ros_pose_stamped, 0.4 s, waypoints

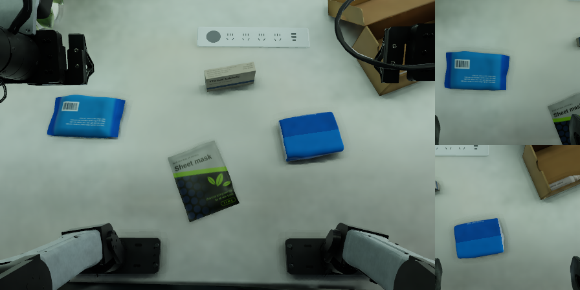R 267 -276 314, 46 -1 -89, 0 -100 1, 98. L 274 257 291, 42 -3 -91, 1 -100 3, 98. Camera 2 2 717, 32 1 -95, 0 -100 -1
right_pose: {position: {x: 0.2674, y: -0.2760, z: 0.3143}, orientation: {x: 0.971, y: -0.001, z: 0.238, w: 0.006}}
right_gripper: {position: 0.0982}
left_pose: {position: {x: 0.2742, y: 0.2565, z: 0.2905}, orientation: {x: 0.977, y: 0.006, z: 0.213, w: 0.015}}
left_gripper: {position: 0.0982}

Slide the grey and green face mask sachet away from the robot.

left_pose: {position: {x: 0.2168, y: 0.1380, z: 0.1858}, orientation: {x: 0.993, y: 0.068, z: 0.086, w: 0.051}}
